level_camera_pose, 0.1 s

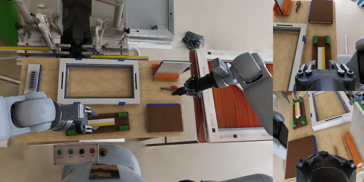R 284 801 224, -62 77 -13, 11 24 96, 0. L -22 789 102, 50 86 6, 11 0 -99, 41. Camera 1068, 15 95 27, 99 -16 0
R571700306438577487511524596000 L494697276550586506511500401041

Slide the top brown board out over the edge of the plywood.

R569701304436575483510530595000 L494697276550586506511500401042
